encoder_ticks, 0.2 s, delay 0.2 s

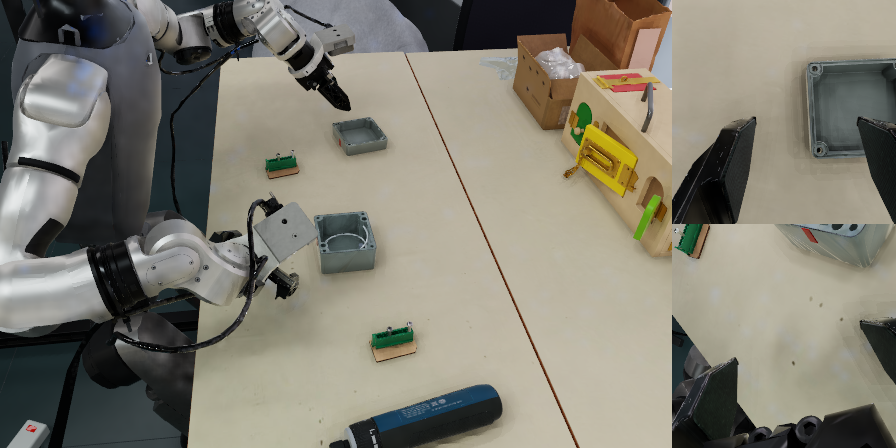R joints 8 -53 -7 -32 39 50 52, 181 -131 43, 24 75 -62, 77 -54 -35, 80. L joints -24 55 2 -14 -109 61 68, 307 245 65, 61 14 -78, 22 -97 0, 57. Camera 224 -698 580, 6 76 -65, 100 -8 1
2136,1439,1966,1689,2490,2619,2642,80,1776,2673,2072,1892,807,2738,2817,57

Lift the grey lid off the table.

2136,1439,1966,1689,2490,2619,2642,80,1766,2627,2043,1926,896,2720,2776,22
